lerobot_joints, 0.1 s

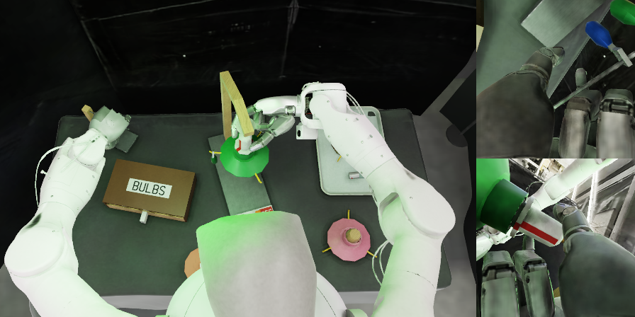R joints 80 -29 16 61 -64 49 30, 459 5 326, -71 63 -31, -70 -69 20, 46, tips -52 -67 200, -49 -123 200, -26 -78 97, -6 -80 91, 13 -86 81. L joints 69 -47 6 50 -136 -15 11, 625 382 96, 43 20 -88, 87 -36 35, 27, tips -45 78 195, -45 114 195, -25 79 97, -4 81 92, 15 86 82. Camera 48 38 1169, 40 -2 -92, -3 -100 0
{"right_j1.pos": 79.9, "right_j2.pos": -29.0, "right_j3.pos": 15.8, "right_j4.pos": 61.0, "right_j5.pos": -64.3, "right_j6.pos": 48.7, "right_j7.pos": 30.2, "right_grip.pos": 48, "right_thumb_x.pos": -52.5, "right_thumb_y.pos": -67.3, "right_thumb_z.pos": 199.9, "right_index_x.pos": -49.1, "right_index_y.pos": -122.5, "right_index_z.pos": 199.6, "right_middle_x.pos": -25.7, "right_middle_y.pos": -77.6, "right_middle_z.pos": 96.6, "right_ring_x.pos": -5.6, "right_ring_y.pos": -80.4, "right_ring_z.pos": 90.6, "right_little_x.pos": 13.1, "right_little_y.pos": -86.4, "right_little_z.pos": 80.6, "left_j1.pos": 69.4, "left_j2.pos": -47.5, "left_j3.pos": 5.6, "left_j4.pos": 50.4, "left_j5.pos": -135.7, "left_j6.pos": -15.5, "left_j7.pos": 10.9, "left_grip.pos": 28, "left_thumb_x.pos": -45.4, "left_thumb_y.pos": 78.4, "left_thumb_z.pos": 194.6, "left_index_x.pos": -44.6, "left_index_y.pos": 114.0, "left_index_z.pos": 194.7, "left_middle_x.pos": -24.8, "left_middle_y.pos": 78.6, "left_middle_z.pos": 97.2, "left_ring_x.pos": -3.9, "left_ring_y.pos": 80.8, "left_ring_z.pos": 92.5, "left_little_x.pos": 14.8, "left_little_y.pos": 85.6, "left_little_z.pos": 82.0}

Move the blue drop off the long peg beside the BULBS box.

{"right_j1.pos": 79.9, "right_j2.pos": -29.0, "right_j3.pos": 15.8, "right_j4.pos": 61.0, "right_j5.pos": -64.3, "right_j6.pos": 48.7, "right_j7.pos": 30.2, "right_grip.pos": 51, "right_thumb_x.pos": -52.1, "right_thumb_y.pos": -68.0, "right_thumb_z.pos": 199.7, "right_index_x.pos": -49.1, "right_index_y.pos": -122.4, "right_index_z.pos": 199.6, "right_middle_x.pos": -25.6, "right_middle_y.pos": -77.5, "right_middle_z.pos": 96.7, "right_ring_x.pos": -5.6, "right_ring_y.pos": -80.4, "right_ring_z.pos": 90.6, "right_little_x.pos": 13.0, "right_little_y.pos": -86.5, "right_little_z.pos": 80.5, "left_j1.pos": 69.6, "left_j2.pos": -47.0, "left_j3.pos": 5.3, "left_j4.pos": 49.4, "left_j5.pos": -135.3, "left_j6.pos": -16.0, "left_j7.pos": 11.3, "left_grip.pos": 31, "left_thumb_x.pos": -45.1, "left_thumb_y.pos": 78.8, "left_thumb_z.pos": 194.4, "left_index_x.pos": -44.5, "left_index_y.pos": 113.6, "left_index_z.pos": 194.6, "left_middle_x.pos": -24.8, "left_middle_y.pos": 78.5, "left_middle_z.pos": 97.3, "left_ring_x.pos": -3.9, "left_ring_y.pos": 80.8, "left_ring_z.pos": 92.5, "left_little_x.pos": 14.7, "left_little_y.pos": 85.7, "left_little_z.pos": 81.8}
